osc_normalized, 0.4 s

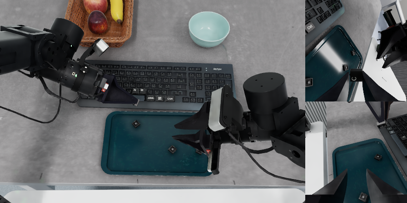R 171 -52 123, 13 87 -48, 97 -22 -14, 24. L 245 51 128, -20 -87 -45, -51 -30 81, 14. Camera -33 5 623, 48 0 -87, -1 -100 0

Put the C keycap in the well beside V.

[-0.007, -0.005, -0.100, -0.337, 0.117, -0.121, 0.48, 0.171, 0.078, -0.095, 0.266, -0.330, -0.214, 0.83]
